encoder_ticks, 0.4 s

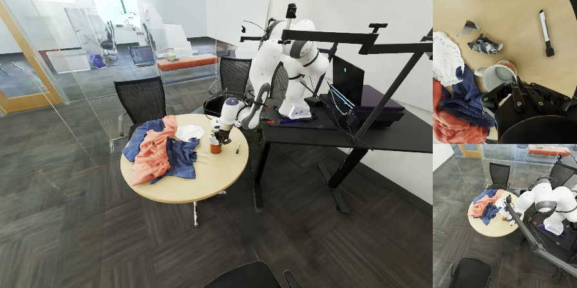R joints 51 48 -16 -123 13 173 -30, 489 264 77, 17 -11 -98, -82 54 -21, 7. Camera 454 1101 808, 6 -75 -66, -100 -8 0
2630,2589,1861,653,2193,4014,1707,7

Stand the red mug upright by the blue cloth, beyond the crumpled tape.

2639,2562,1851,640,2188,4000,1702,0
